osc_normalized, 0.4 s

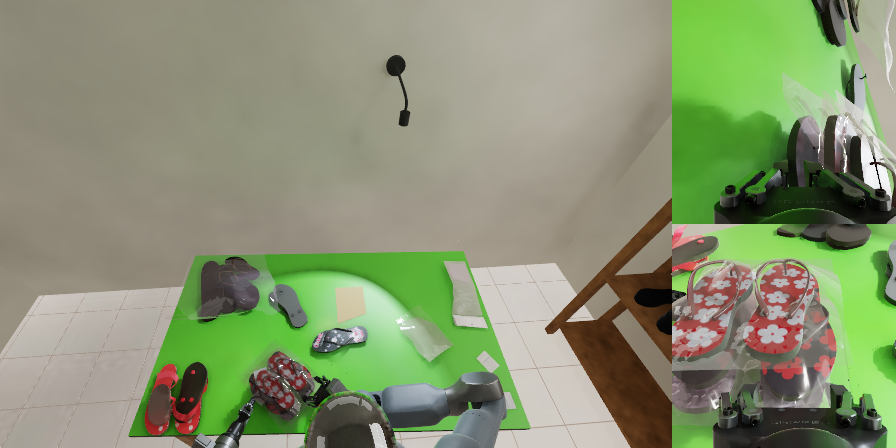R 356 113 35, 46 62 -64, 78 -62 -4, 66. L 331 298 38, 82 -26 -50, 37 -43 83, 17. Camera -53 22 1300, 70 -4 -71, -7 -100 -1

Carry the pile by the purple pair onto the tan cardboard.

[0.002, 0.002, 0.029, 0.000, 0.000, 0.000, 0.50, 0.003, -0.002, 0.028, 0.000, 0.000, 0.000, 0.80]
